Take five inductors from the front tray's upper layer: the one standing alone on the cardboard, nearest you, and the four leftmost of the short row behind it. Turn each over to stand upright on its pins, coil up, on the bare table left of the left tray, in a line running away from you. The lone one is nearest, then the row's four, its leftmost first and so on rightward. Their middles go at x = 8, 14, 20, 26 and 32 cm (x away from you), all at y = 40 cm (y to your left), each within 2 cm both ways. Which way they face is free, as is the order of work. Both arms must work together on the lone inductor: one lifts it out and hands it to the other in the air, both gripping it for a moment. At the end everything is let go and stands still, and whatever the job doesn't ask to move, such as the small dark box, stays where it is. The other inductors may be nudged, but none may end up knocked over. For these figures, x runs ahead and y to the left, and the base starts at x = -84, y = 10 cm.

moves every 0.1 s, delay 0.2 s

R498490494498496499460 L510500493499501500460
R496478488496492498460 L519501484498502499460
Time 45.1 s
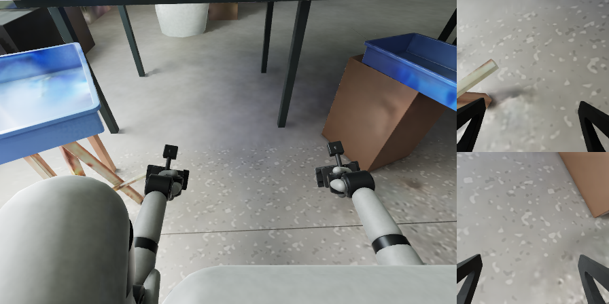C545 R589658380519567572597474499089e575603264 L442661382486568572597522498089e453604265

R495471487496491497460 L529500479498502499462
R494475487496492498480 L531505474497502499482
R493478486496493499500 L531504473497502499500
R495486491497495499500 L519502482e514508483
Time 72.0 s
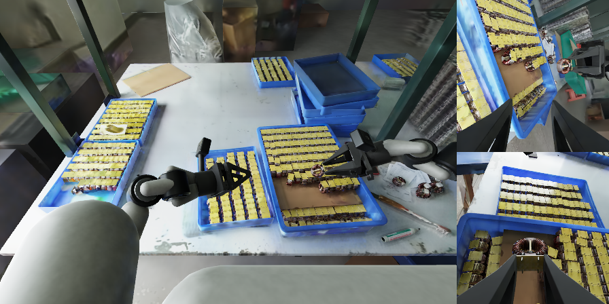C545 R559614348411545507497478597024e619555265 L514615343588524541539413469037e444603247

R486493503501499513500 L520495504499499488500
R487494503501499511500 L518495504499500489500
R488492503502499512500 L520494505500500488500
R487491505502500514500 L522493505500499488500
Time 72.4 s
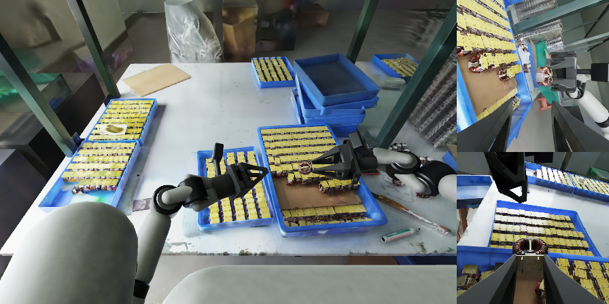C545 R553614348404526506500477597024e615566267 L523615344590509542522406473037e452606247

R491494502501500509500 L512493503500499493500
R494496502501500506500 L509495503500500494500
R495494503501500507500 L511495503500500494500
R495493504501500507500 L512495503500500494500
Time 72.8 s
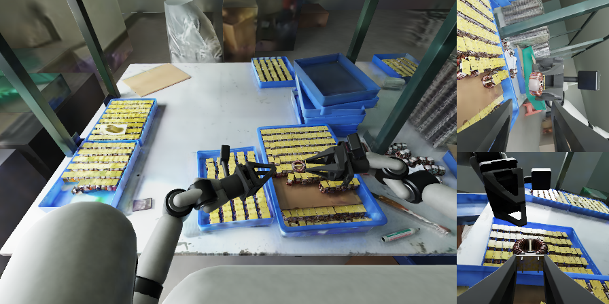C545 R548613348401514506503476597024e611572267 L529613346590499543511404474037e456607248

R495494503501500506500 L509494504501500494500
R496495503501500506500 L508496503501500495500
R497495503501500506500 L509495503501500495500
R496495503501500506500 L509494503500500494500
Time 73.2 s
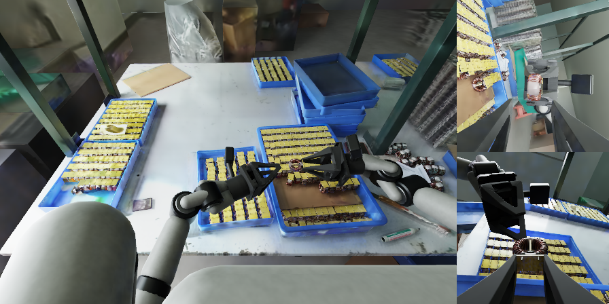C545 R546612349400506506504475597024e609575268 L532614347590493544505403475037e458608248

R497495502501500504500 L507495503500500496500
R499494502 L504495502
R501494502 L503494501
R502494502 L502495500
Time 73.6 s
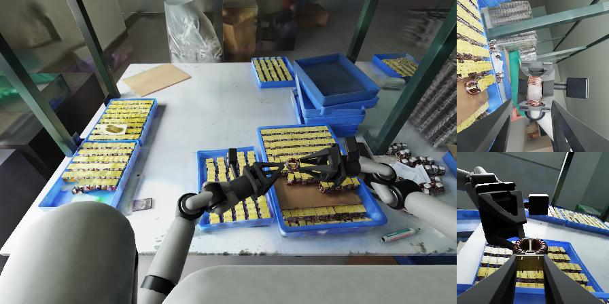C545 R545612350400501506505475597024e607578268 L534613348589489544500403476037e460609249

R502494502 L502496500
R502494502 L502496500
R501496502 L502496500
R501497501 L501497500
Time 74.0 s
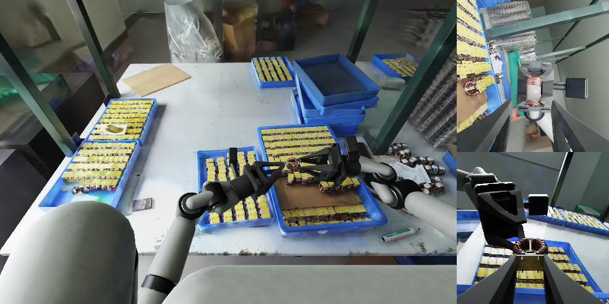C545 R545611350400500506506475597024e607578268 L534613348589489544500403475037e460609249

R500498500 L500498501
hold
hold
hold
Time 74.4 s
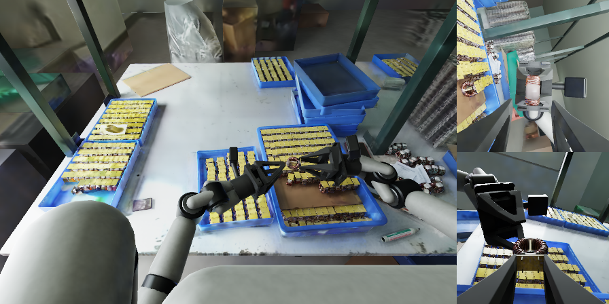C545 R545611350400500506506475597024e607578268 L535612348589488544499403475037e461609250

hold
L507498503
L513497507
L516496509
L514496510
L510498508
L507499505
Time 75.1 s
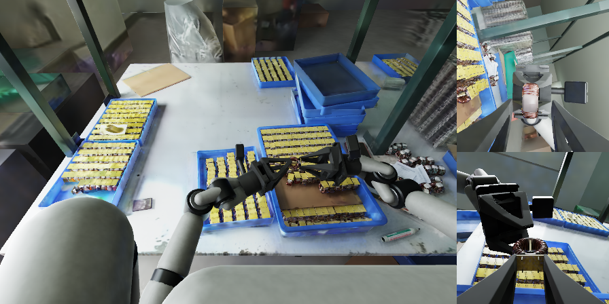C545 R545611350400500506506475597024e607578268 L540611351589487543498403474037e463609252

L503501503500500501495
L502501501500500501495
L500501501500500501490
L500500500499500500490
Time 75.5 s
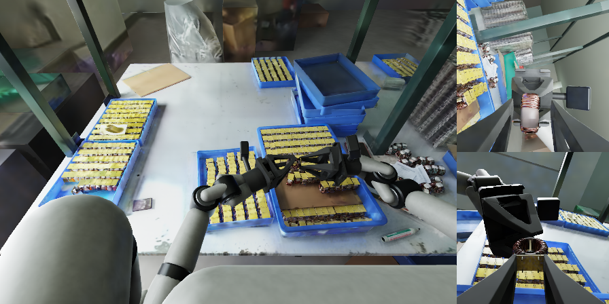C545 R545611350400500506506475597024e607578268 L542611352589487543499403474032e465609254

L500500500499500500490
L500500500499500500490
R500499500500500500514 L500500500500500500490
R500499501500500500513 L500500499500500500492
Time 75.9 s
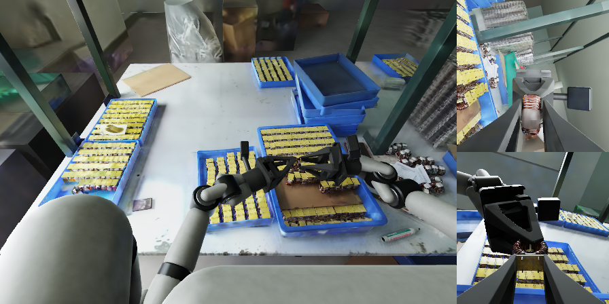C545 R545611350400500506506474596024e607578268 L542611352589487543499403474016e465609254

R501499500500500500509 L500499499500500500492
R501499500 L500499500500500500495
R506500500500500493500 L494499500501501508505
R511500500499500485500 L488500500502501516500
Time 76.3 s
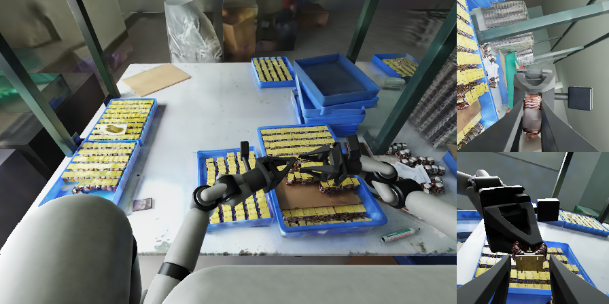C545 R545611350400500506506474596035e608576268 L542611352589487543499403474016e464608255

R516503499498500480500 L476498499504502521500
R518500500500500480500 L466498501504502521500
R515502500500500483500 L460501499503501519500
R513504499499499485500 L462500496503501516500
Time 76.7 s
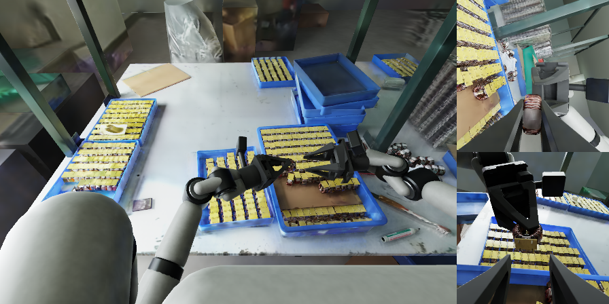C545 R551611350403522507501474597035e613569267 L535612351591508541522407471016e458607255

R510504499498499487500 L467500495502501514500
R510503500499500487500 L466502495502502514500
R511504501499500486500 L464501494502502514500
R511504500499500487500 L465501495502501514500
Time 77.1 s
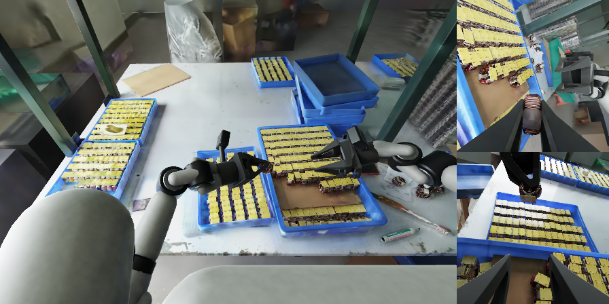C545 R555613350408539505496476597035e616561267 L522613350588525540539414468016e449604255

R510503501499500487500 L467501493502501514500
R510505501500500486500 L465503492502502515500
R510504502500500487500 L466503493502501514500
R510505502499500487500 L468505491502501514500e484490492
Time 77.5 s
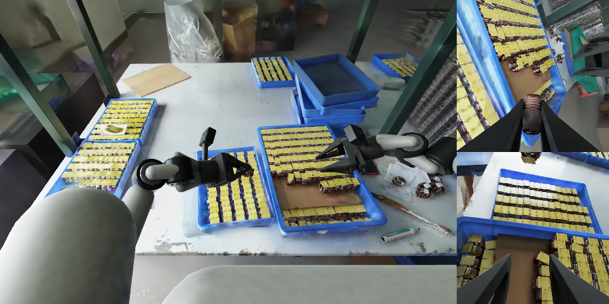C545 R559614351417555505491478597035e618555267 L507614348582540540555424465016e441600254

R510506502499500487500 L466505490502502514500
R508505501500499488500 L467507490501502514500
R508507501500499487500 L468507490502502514500
R509509502499500486500 L468507489502502514500
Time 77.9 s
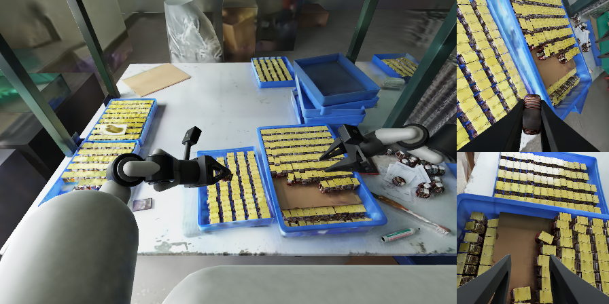C545 R563616352427568504488481597035e619551268 L494617345574554540567436462016e433595251

R507507502499500488500 L468509489501501514500
R506507502499500488500 L469511488502502514500
R505509501499499486500 L468512488502502514500
R503509501499499488500 L470512489501502513500
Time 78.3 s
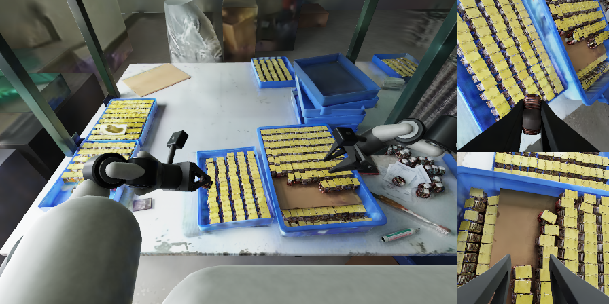C545 R567620353441580504486484598035e618549269 L482620342563566541577451459016e427590247

R501508502500499488500 L472512490502502513500
R503510501499499487500 L471514490503502515500
R501509500499499488500 L473516490502502514500
R501509501499499488500 L476519490501502513500
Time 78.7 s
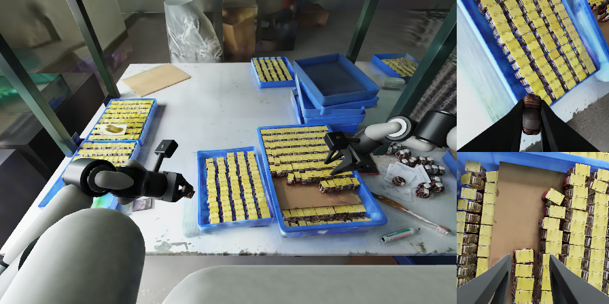C545 R569624354456590503482488598035e617548271 L469626338549576542585468457016e421585242

R501510501500499487500 L475521491502502514500
R500509501500499488500 L477520491502502513500
R499508501499499488500 L482523492502502513500e490484495
R500508501499500488500 L484525494502502513500e491485500
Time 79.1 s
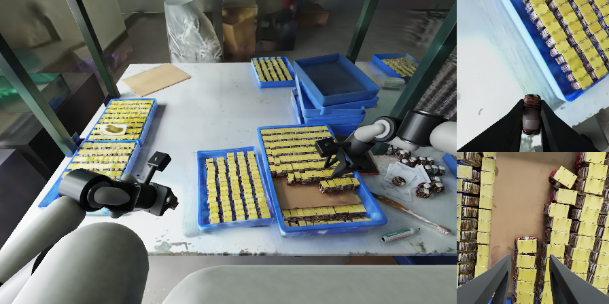C545 R571629354472596502480492598035e616550273 L459635334535583543588485456016e418580239

R498508501500499489500 L485526493501502513500
R498505500500499493500 L488517496501500508500
R498505500500500493500 L493513499501500503500
R501505501500500491500 L494513500
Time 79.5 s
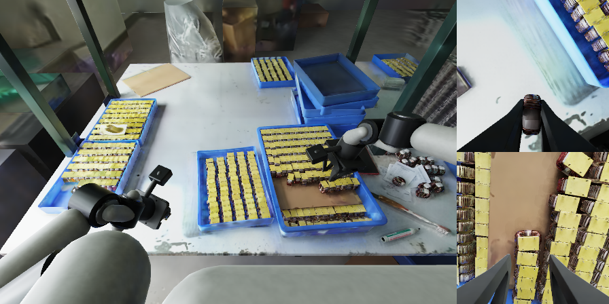C545 R571632355486599500479496598035e613551276 L454643332525586544588499453016e416577238

R498506500499499492500 L495514499
R498505500499499493500 L497510500
R501504501500500494500 L498508500e497494504
R503503500500501496500 L498502502e496493505
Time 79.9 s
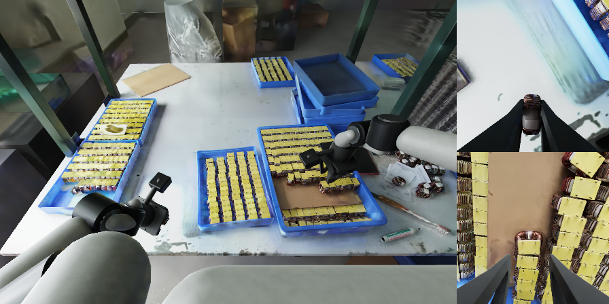C545 R570634355496600500478499597035e612552278 L452649331523587544589500454016e416576238

R503504500 L498502501
R503506499 L498503502
R502509499 L499506501
R501510499 L498505503
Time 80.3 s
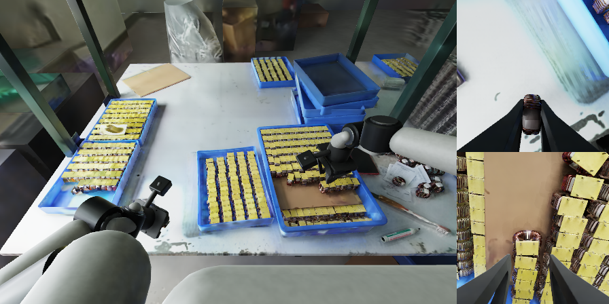C545 R571635355499600500478499598035e611553279 L453652331524587543588499453016e415576239

R501507499 L498502503
R501505498 L498499503
R501503498 L499498502
R501503499 L499498502
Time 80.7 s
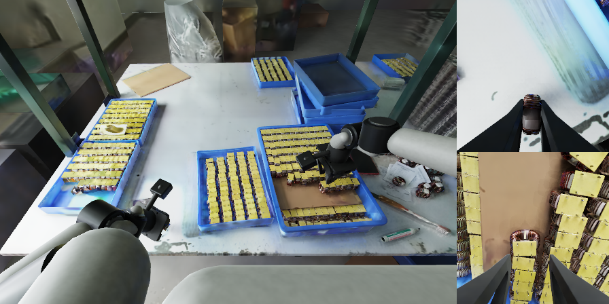C545 R571636356499600501479499598035e610554280 L452653331524587543588499453016e415576239

R501503499 L499498502
R501502499 L499498502
L499498502
L499498501
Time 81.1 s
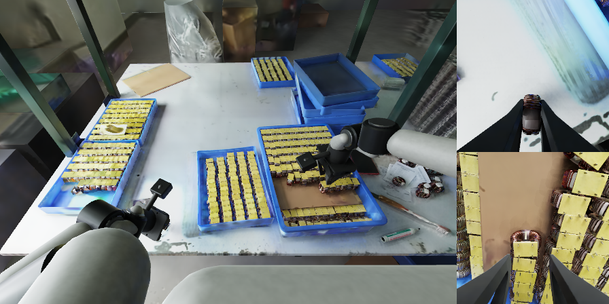C545 R571637356500600500479500598035e610554280 L452653331524587544588500453016e415576239

L499498501
hold
L501502500
L500504500
L500504500
L500504500
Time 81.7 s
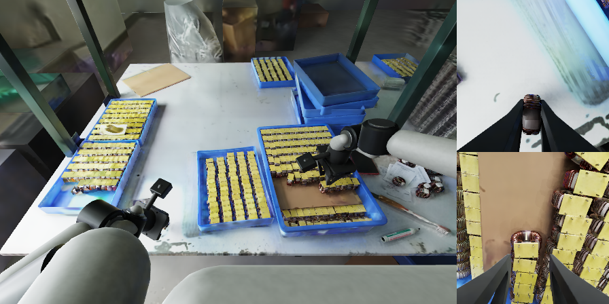C545 R571637356500600500479500598035e610554280 L452654332523587544588500453016e415576239

L501503500
L501504500
L502503500
L501504499
